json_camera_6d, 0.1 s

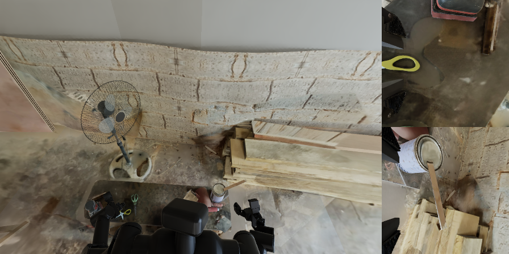R 349 507 1205, -15 -19 97, 98 -16 12, 82. L -565 631 1353, -25 38 89, 79 -45 42, 49. Camera 1443, 0 -69 -73
{"right": {"position": [0.349, 0.507, 1.205], "rotation": [-0.128, -0.969, -0.210, 0.981, -0.155, 0.118], "gripper": 0.082}, "left": {"position": [-0.565, 0.631, 1.353], "rotation": [-0.559, -0.807, 0.189, 0.790, -0.450, 0.416], "gripper": 0.049}}

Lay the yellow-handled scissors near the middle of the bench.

{"right": {"position": [0.349, 0.507, 1.205], "rotation": [-0.128, -0.969, -0.210, 0.981, -0.155, 0.118], "gripper": 0.082}, "left": {"position": [-0.567, 0.634, 1.358], "rotation": [-0.557, -0.808, 0.190, 0.791, -0.448, 0.417], "gripper": 0.048}}
